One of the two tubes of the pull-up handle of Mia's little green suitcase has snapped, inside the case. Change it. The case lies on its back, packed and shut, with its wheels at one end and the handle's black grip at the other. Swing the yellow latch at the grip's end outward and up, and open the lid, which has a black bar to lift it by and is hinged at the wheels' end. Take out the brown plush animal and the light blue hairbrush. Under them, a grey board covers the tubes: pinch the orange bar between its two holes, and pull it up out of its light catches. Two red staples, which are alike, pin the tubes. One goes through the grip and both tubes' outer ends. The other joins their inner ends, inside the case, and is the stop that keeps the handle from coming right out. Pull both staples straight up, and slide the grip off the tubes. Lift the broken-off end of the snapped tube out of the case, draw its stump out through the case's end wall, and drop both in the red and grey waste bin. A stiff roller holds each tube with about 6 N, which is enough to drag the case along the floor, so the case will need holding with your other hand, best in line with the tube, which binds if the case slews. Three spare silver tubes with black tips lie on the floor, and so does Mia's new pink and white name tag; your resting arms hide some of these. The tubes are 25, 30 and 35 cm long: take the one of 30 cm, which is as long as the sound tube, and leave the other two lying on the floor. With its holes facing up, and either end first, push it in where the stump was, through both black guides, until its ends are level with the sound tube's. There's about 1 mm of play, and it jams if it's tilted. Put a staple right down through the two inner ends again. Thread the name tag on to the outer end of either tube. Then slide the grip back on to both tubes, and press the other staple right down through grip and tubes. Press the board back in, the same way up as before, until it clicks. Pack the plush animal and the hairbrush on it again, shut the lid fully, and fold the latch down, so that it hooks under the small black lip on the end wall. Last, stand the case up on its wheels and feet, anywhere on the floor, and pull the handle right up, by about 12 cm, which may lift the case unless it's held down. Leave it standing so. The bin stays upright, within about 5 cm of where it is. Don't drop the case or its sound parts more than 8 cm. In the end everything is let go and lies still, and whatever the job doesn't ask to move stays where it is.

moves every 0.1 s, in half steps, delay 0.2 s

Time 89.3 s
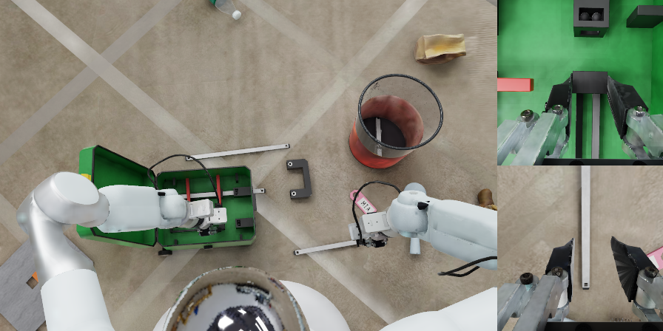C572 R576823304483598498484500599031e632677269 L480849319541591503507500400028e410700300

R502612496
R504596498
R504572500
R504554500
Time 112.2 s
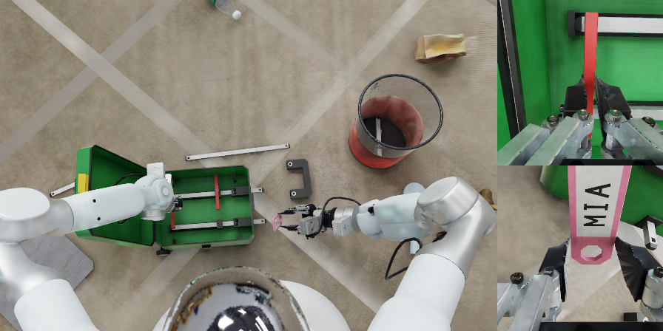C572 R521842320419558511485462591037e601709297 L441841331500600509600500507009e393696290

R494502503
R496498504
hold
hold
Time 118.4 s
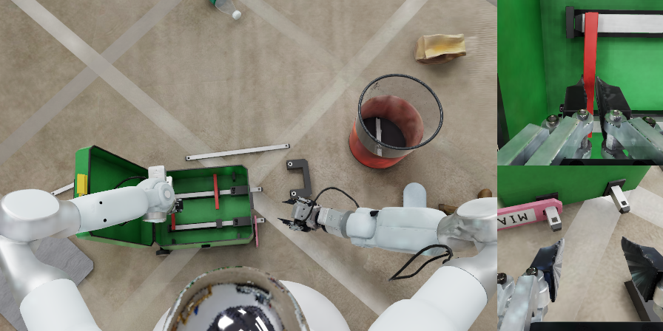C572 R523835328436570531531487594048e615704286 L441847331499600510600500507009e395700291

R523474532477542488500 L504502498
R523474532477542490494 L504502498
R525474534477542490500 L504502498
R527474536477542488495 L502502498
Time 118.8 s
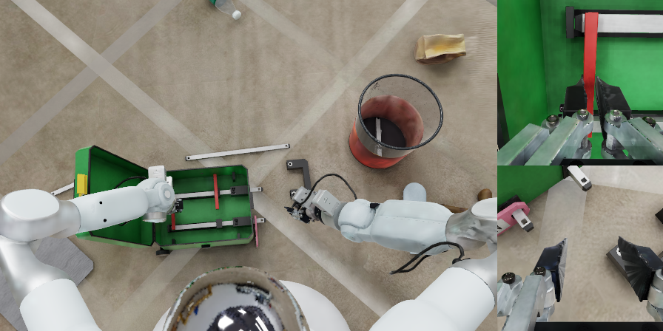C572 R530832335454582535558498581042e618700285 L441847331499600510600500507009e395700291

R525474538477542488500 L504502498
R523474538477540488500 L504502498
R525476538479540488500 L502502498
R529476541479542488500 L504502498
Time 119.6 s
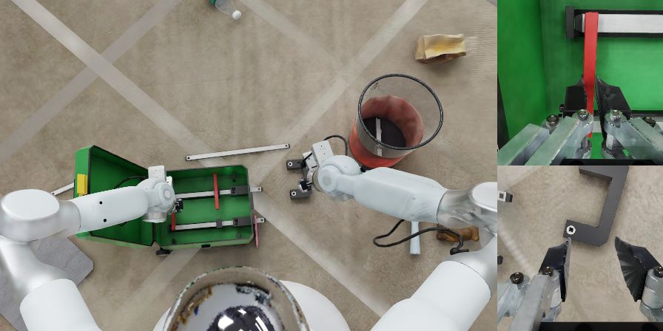C572 R543824347489597520595505530037e614698291 L441847331499600510600500507009e395700291

R518490526495514493500 L504502498
R515498509495510493500 L504502498
R507496507494510495500 L504502498
R503496506498506498500 L502502498
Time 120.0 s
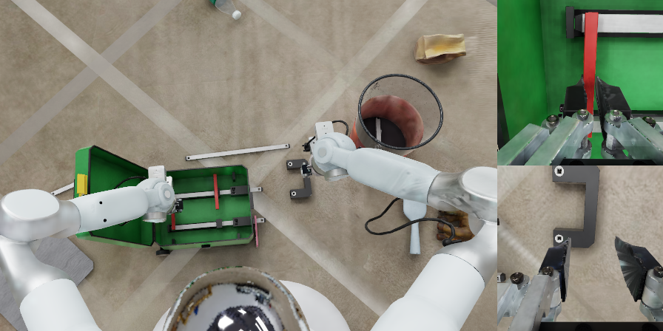C572 R547822352497599512599502512037e610696297 L441847331499600510600500507009e395700291

R501498506e493488509 L502502498
Re495488510 L504502498
L504502498
L504502498
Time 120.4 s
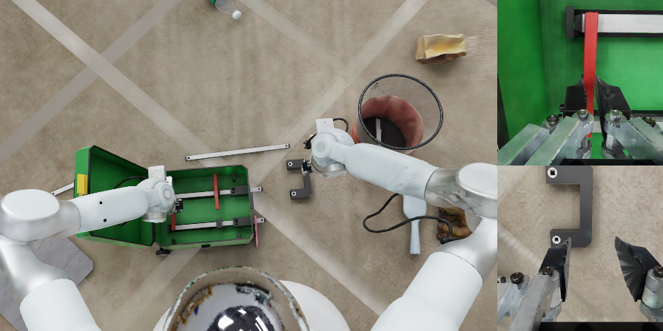C572 R548821353499599511600500508037e608695298 L441847331499600510600500507009e395700291

L502502498
L502502498
L504502498
L504502498
L502502498
L502502498
L504502498
L504502498
R500526502 L502502498
R499554506 L502502498
R502588504 L504502498
R503604506e446542523 L504502498
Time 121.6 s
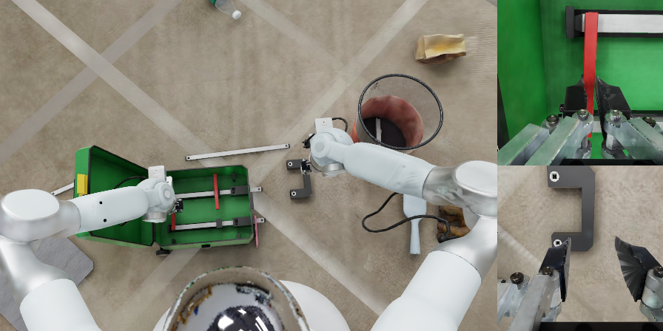C572 R547824354498599511600501509037e606696299 L441847331499600510600500507009e395700291

R505598507e444540523 L502502498
R509586509498502498500 L502502498
R509564507 L504502498
R510550503 L504502498
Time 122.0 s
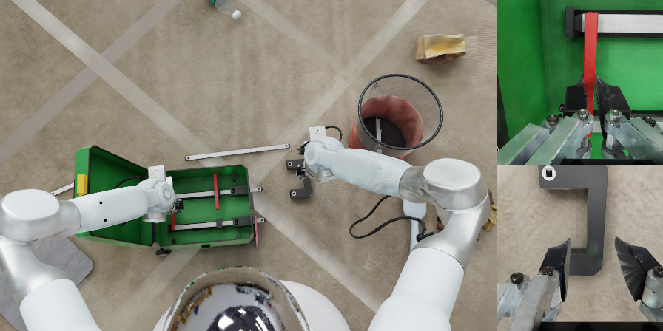C572 R546842355498599511600502509037e597703303 L441847331499600510600500507009e395700291

R508540503 L502502498
R506540503 L502502498
R504526500500500498463e479508508 L504502498
R504510498500500498463e489498507 L504502498
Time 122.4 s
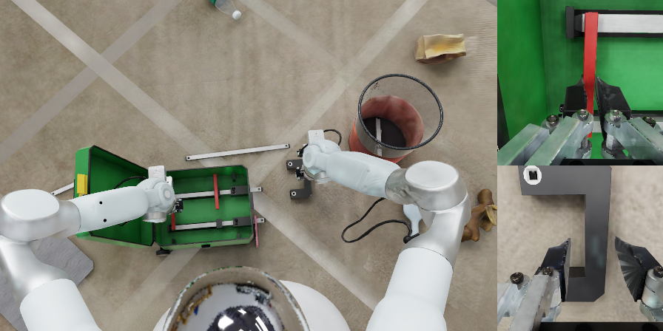C572 R546851357498599510600501508037e592709304 L441847331499600510600500507009e395700291

R504500500500500498473 L502502498
R502498502500500500482 L502502498
R500500500500500500482 L504502498
R500500500500500500482 L504502498
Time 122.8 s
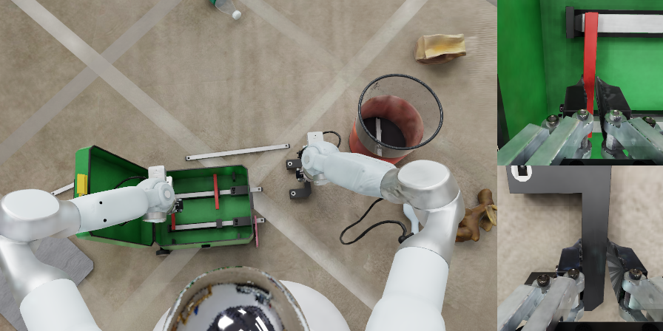C572 R547854356499599510600501508019e590709305 L441847331499600510600500507009e395700291

R500474498 L502502498
R500446496 L502502498
R483452466 L504502498
R466474433 L504502498
R448500401 L502502498
R450510401 L502502498
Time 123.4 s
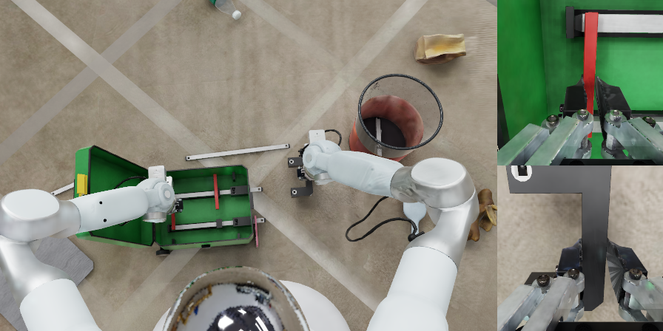C572 R546846354500599511600500507019e594705304 L441847331499600510600500507009e395700291

R450516425 L504502498
R452518452498496500490 L504502498
R454518480e467516513 L502502498
R455518490 L502502498
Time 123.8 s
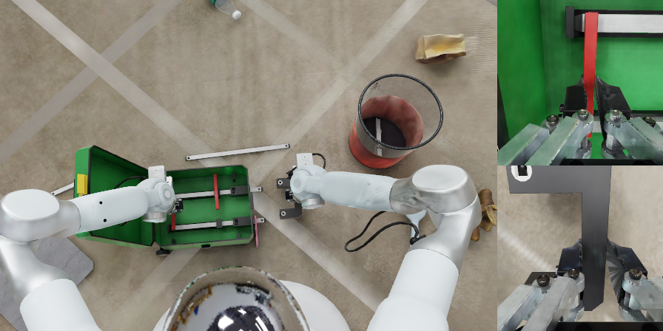C572 R537848338499599511600500508019e595707303 L441847331499600510600500507009e395700291

R478512498 L504502498
R494504499 L504502498
R504502498 L502502498
L502502498
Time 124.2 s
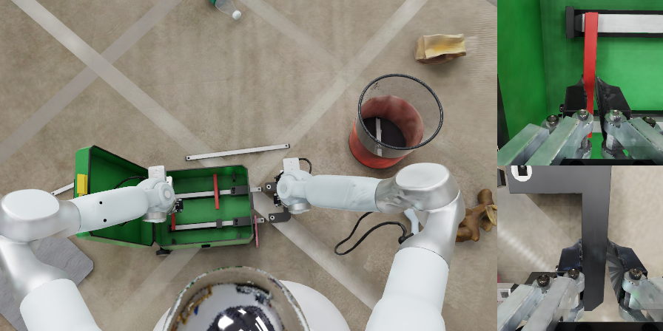C572 R529850336498599510600501509019e590710305 L441847331499600510600500507009e395700291

L504502498
L504502498
L502502498
L502502498
L504502498
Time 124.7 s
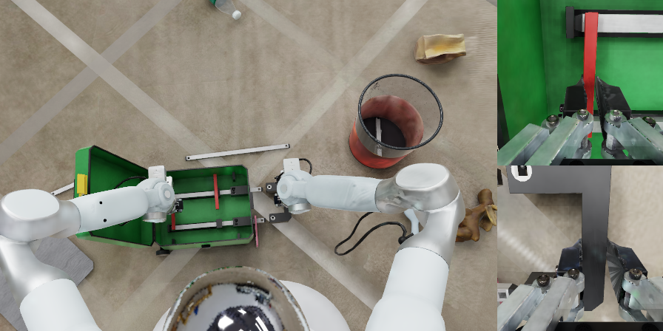C572 R530851336499599510600500509019e589710305 L441847331499600510600500507009e395700291

L504502498
L502502498
L502502498
L504502498
R494500497 L502502498
R488500497498500502490 L502502498
R482500494 L502502498
R482500498 L502502498
R484500499 L502502498
R484500499 L502502498
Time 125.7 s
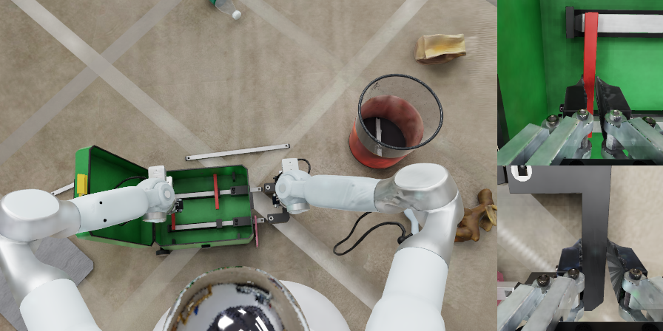C572 R528851336498600510600501509019e589711305 L441847331499600510600500507009e395700291

R484500499 L502502498
R482500498 L502502498
R478500500 L502502498
R474498500 L502502498
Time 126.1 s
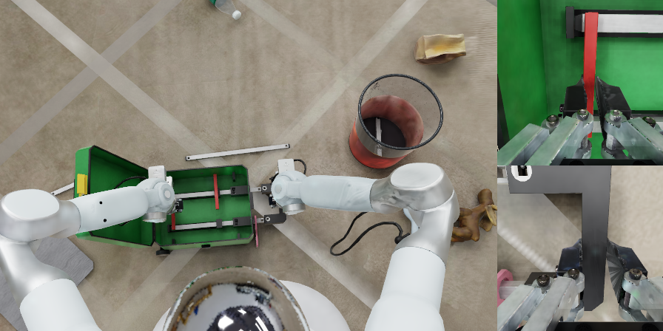C572 R525851335499600509600501509019e587711305 L441847331499600510600500507009e395700291

R472498500 L502502498
R472498500 L502502498
R478498500 L502502498
R488498501 L502502498
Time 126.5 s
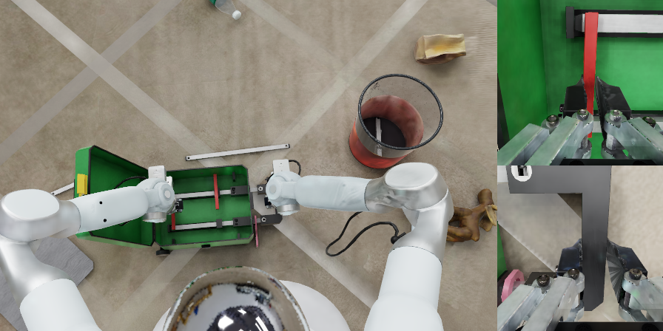C572 R522851335499600509600500509019e585712306 L441847331499600510600500507009e395700291

R490498501 L502502498
R490498501 L502502498
R490498501 L502502498
R490498499 L502502498
R490498499 L502502498
R492498499 L504502498
R492498499 L504502498
R492498499 L504502498
R492498499 L504502498
R492498499 L504502498
R492498499 L504502498
R492498499 L504502496
R492498499 L504502496
R494498499 L504502498
R494498499 L504502498
R494498499 L504502496
R494498499500498500518 L504502496498500500514
R494498499500498500518 L504502498498500500512
R496498500500498500516 L504502498498500500510
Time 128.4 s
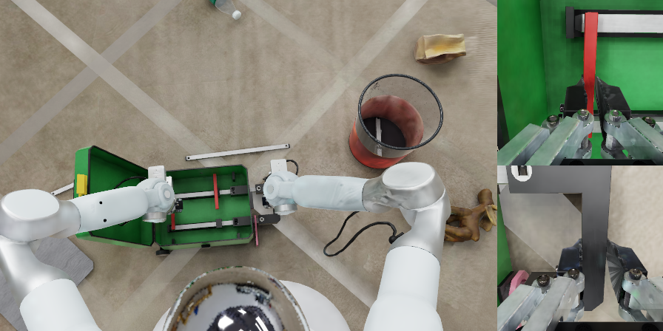C572 R521851335499600510600500509019e584713306 L440847331499600510600500507010e395700291

R506500499500500500506
R512502499
R512502501
R512502501
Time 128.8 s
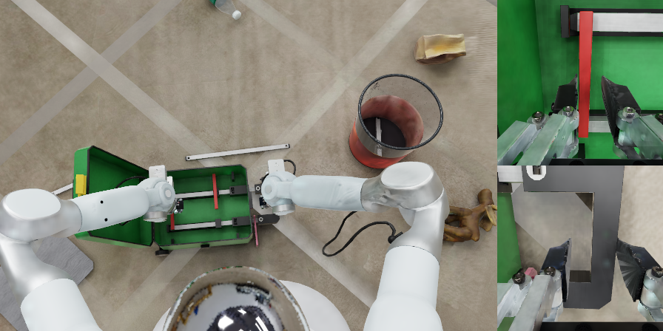C572 R518850335497600509600502510036e583713306 L441847330499600509600500507020e396701291

R512502501
R512502501
R512502501
R512470501 L500466500
R512436501 L500434500
R500392504 L501394510
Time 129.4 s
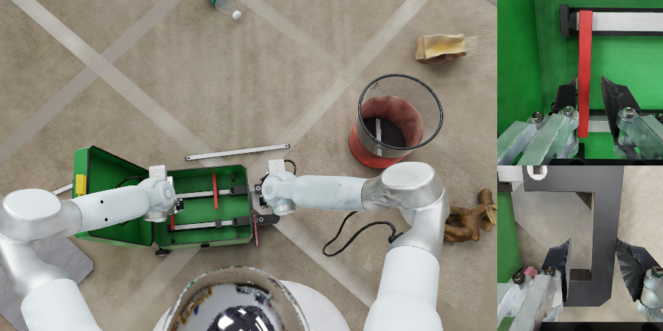C572 R519849335497600509600502510036e584711306 L441847330499600508600500507020e395699291

R492370503 L503372510
R455386508502498500495 L496364546512502499500
R427416512502498500495 L487366577522502500500
R401460511502496500489 L475376602528500500500
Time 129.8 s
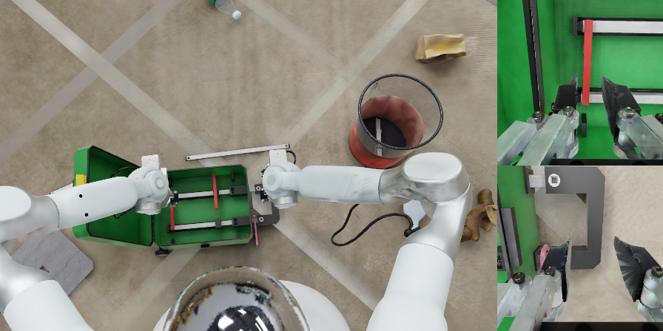C572 R518829336498600510600501509036e589702308 L440826333498600509600501508020e388687288

R398488521502498498491 L472382616530498501500
R398506521502498498489 L465386621530498501500
R400510523502500498493 L463386623532500503500
R404510520502500496495 L440392615534498503500
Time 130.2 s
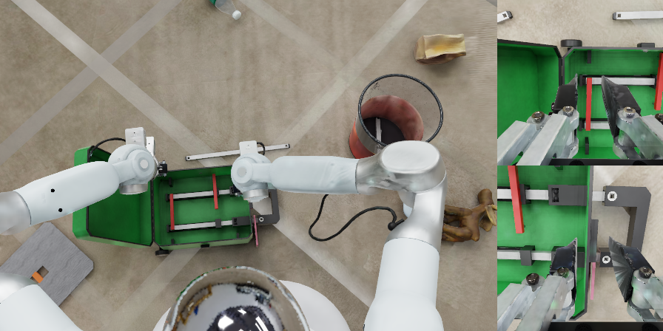C572 R497821338497599511599502512025e577701314 L435802353498596528600500508020e381675284

R406510522 L418398605536498501500
R434508516e436534492 L375428573520482502500
R461508515e463534489 L351452545500470500500
R489510507 L334478518494466499500
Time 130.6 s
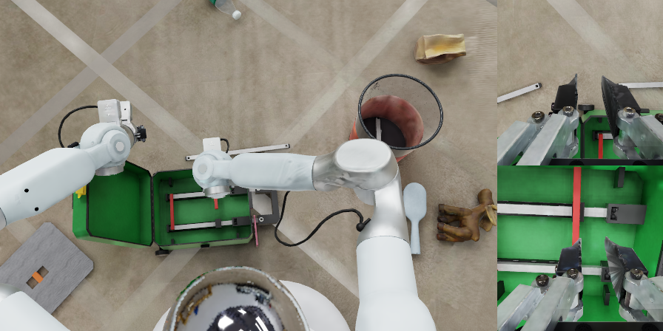C572 R476821342497599512599501513020e559706316 L421782374496588548600500510020e376669277

R500506502 L325490503496466500500
R512504501 L335516461494468497500
R510504501 L342526442494468497500
R510506501e509516491 L366542408490470495500e469502437
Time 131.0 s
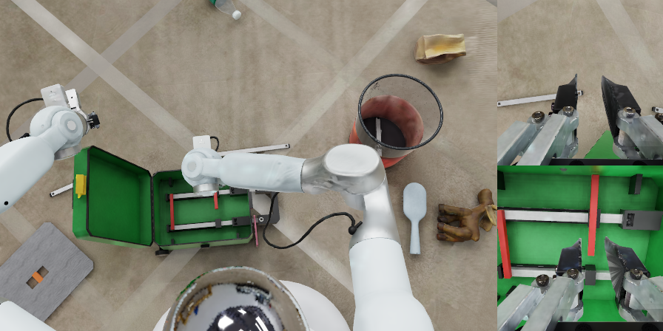C572 R472822343497599512599501512020e555710315 L390778376486589543595500531020e371667269

R510506501e509518491 L387550388489474493500e470502431
R510506499 L417558368489478493507
R510504501 L440560360491482493507
R510504501 L457566354491482493509
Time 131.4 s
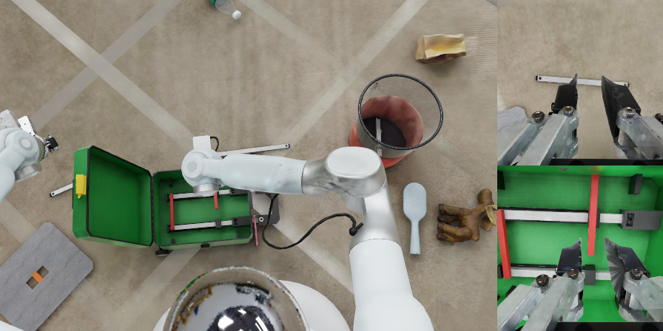C572 R472822343498599512599501512020e555711314 L364787357482592534587499550021e365668256

R510506501 L457566350491482493506
R510506501 L459566350491482491507
R510506501e507514493 L459566350491482491505
R510506501e509516493 L457566352491482493500
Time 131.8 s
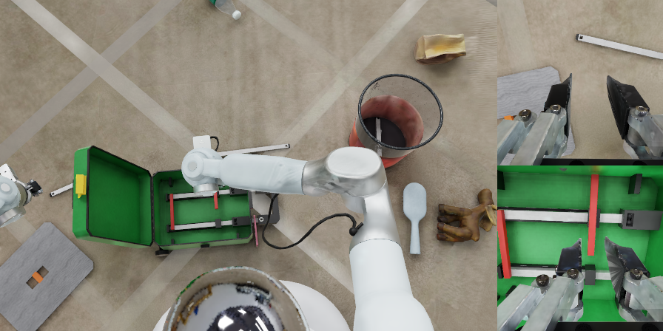C572 R472822343498599512599501512020e555712314 L353799329482595525579499561030e360671238

R510506499 L457566352491482493500
R510504501 L458560362491482493500
R512504501 L457554374490484495500
R512506501 L469536415494488497500
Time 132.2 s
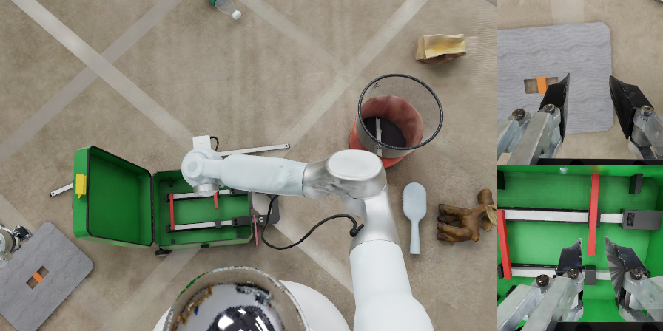C572 R472822343497599512599501512020e556713313 L345812299485597517571499570034e359673224

R508504501 L481522446496492498500
R506504501 L490514471
R506504501 L490512471498496500500
R506504501 L492508479
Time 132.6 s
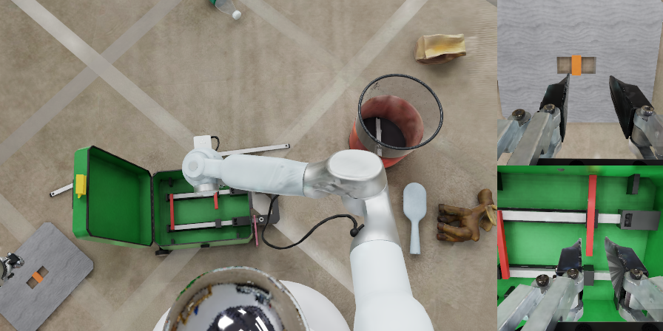C572 R473822343498599512599501512020e556713313 L339819284487598512566500575034e359673219

R504504500 L497504492
R504504500 L498502498
R504502498
R504502498
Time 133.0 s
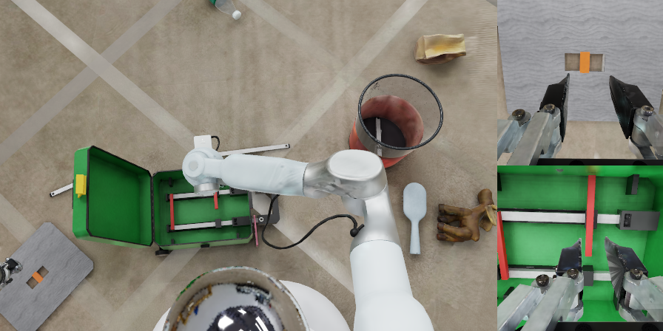C572 R473822343498599512599500512020e556713313 L338820281486598511565500576034e359673220

R504502498
R504502498
R504502498
R504502498
R504502500
R504504500
R504502500
R502502500
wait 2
R502530502 L500530500
R503558506498502500500 L500560500
R505584507494504499500 L501596492
R507592513494506499500 L495618490498502502500
R507578511496506498500 L493604487
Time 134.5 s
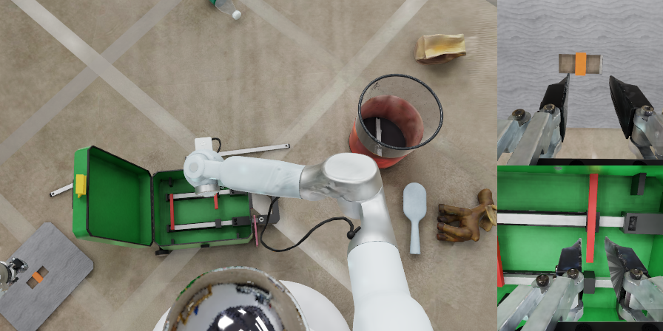C572 R473829344498599511599501512020e553716311 L340829283487598512564499577034e360675229

R509560507 L487580487
R503542506 L488558495
R504538502 L494546501
R502522500500502500481e491518485 L494528501e506532497
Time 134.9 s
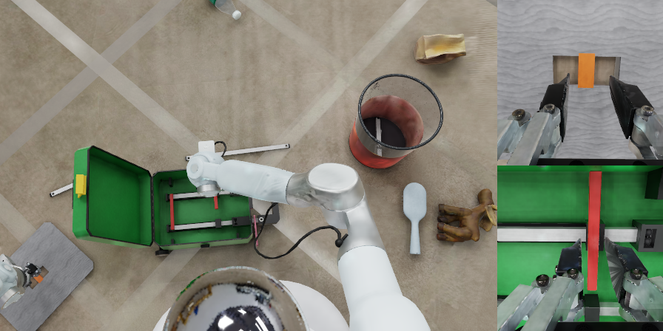C572 R473843345498600509600501509020e547722308 L340848281487598511565500576034e363686248

R502510498500500500481e499514490 L496518500e499522486
R502504496498500500487 L496506500500500500466
R502502498498500500492 L498502500500500500466
R502504498498502500492 L500500502500500500476
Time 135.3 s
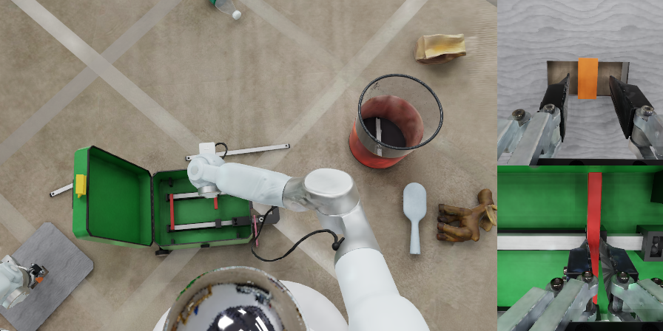C572 R473846346499600509600501509009e545724306 L339853281486598512565500576029e365692249

R502504498500502500492 L500500500500500500485
R502504498 L500500500500500500485
R502504496 L500500500500500500485
R502474496
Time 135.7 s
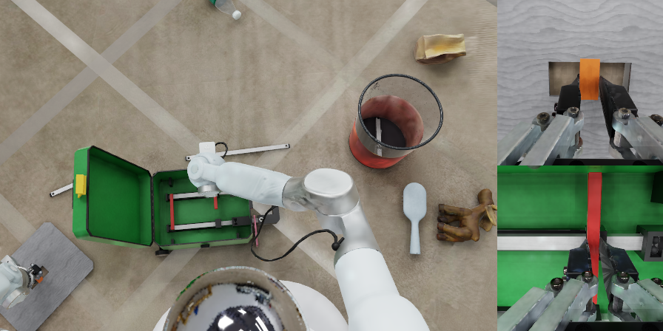C572 R473846346499600509600501509009e545724306 L339853281486598511565500576016e365692249

R502446496
R508418497 L500486500
R519410490 L500470500
R542404476 L500446502e480458452
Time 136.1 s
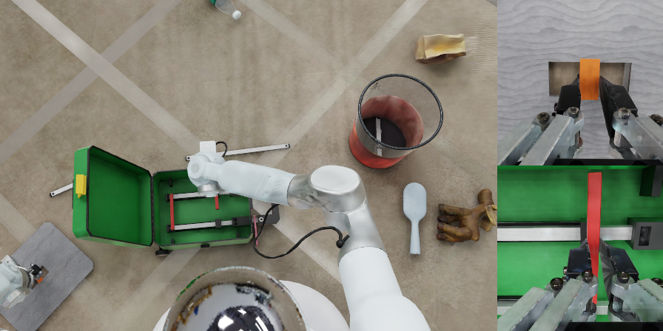C572 R475840345500600509600500508009e550722307 L339853281486598511565500576016e364691248

R553398469 L504432502e478448436
R577418469499498506491 L507430507
R595442472499498510491 L511434509
R617480476499500512491 L509462507
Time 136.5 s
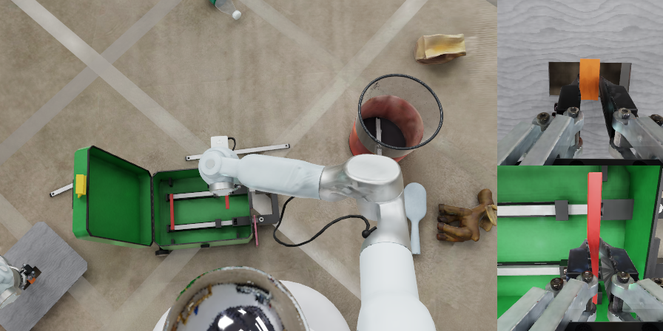C572 R485822341499600509600500508009e567715310 L338842280485598511565501576016e361684240

R616502480499498514491 L507486507
R584546479497500508491 L506498505
R550578482 L502498504
R511588485 L500498504
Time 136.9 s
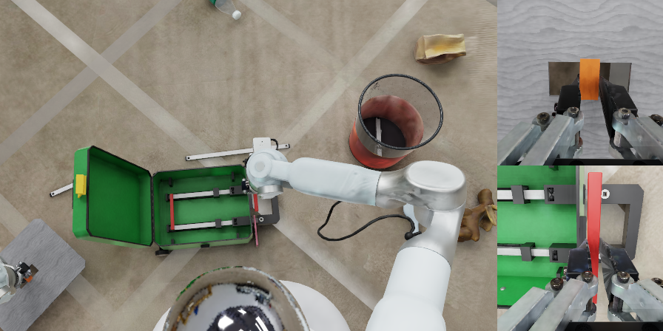C572 R506819338491599509599508508009e591710304 L339836281486598511565500576016e360680234

R505588494 L500498504
R496570498 L500498504
R502558498
R504530502
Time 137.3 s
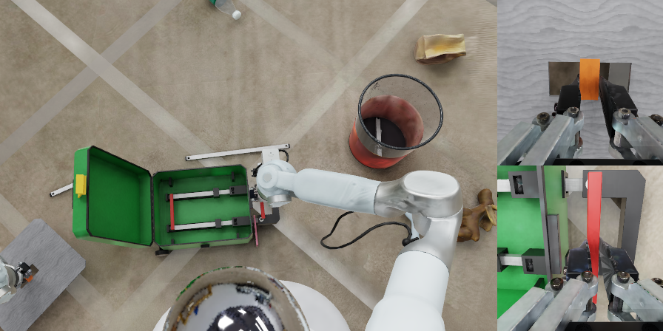C572 R509835335490599508599509509009e591715301 L339836281486598511565500576016e360680234

R504512502
hold
hold
hold
